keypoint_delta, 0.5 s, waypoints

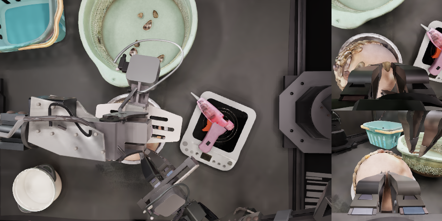R -96 552 -103, -66 22 72, 73 0 68, 2. L -83 522 -31, 1 100 10, 99 1 -14, 13. Camera 689, -8 100 -3, 100 8 0

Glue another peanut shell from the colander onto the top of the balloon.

R500501500502500503496500496 L465496481472502496485498477
